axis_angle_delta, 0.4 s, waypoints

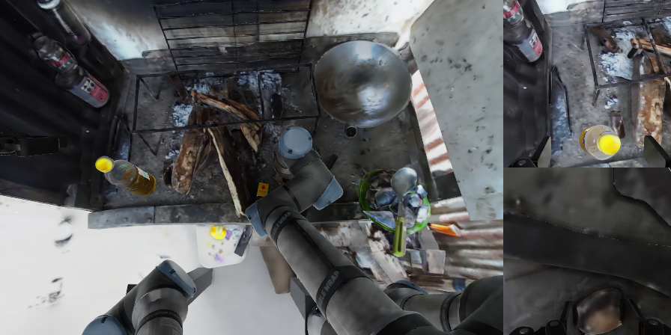R 456 -128 13, 0 0 -100, -91 -41 0, 55. L 404 373 410, 47 -2 -88, -5 -100 0, 88. Camera 239 -52 813, 29 4 -95, 5 -100 -3

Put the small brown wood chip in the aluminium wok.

right position: 0.0 0.0 0.0; rotation: 0.20 -0.26 -0.95 0.1; gripper: 1.5
left position: 0.0 0.0 0.0
